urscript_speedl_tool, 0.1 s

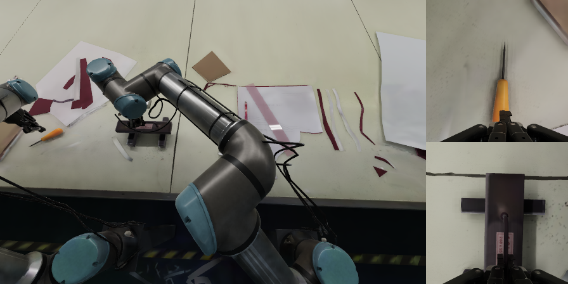R -322 678 391, 0 100 0, -3 0 -100, 6. L -804 712 378, 0 100 0, -58 0 81, 0. Camera 782, 0 92 40, 100 0 0

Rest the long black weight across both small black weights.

speedl(in_tool([0.000, 0.000, 0.000, 0.00, 0.00, 0.00]), a=5) # right
rq_move(255) # right
speedl(in_tool([0.000, 0.000, 0.000, 0.00, 0.00, 0.00]), a=5) # left
rq_move(255) # left
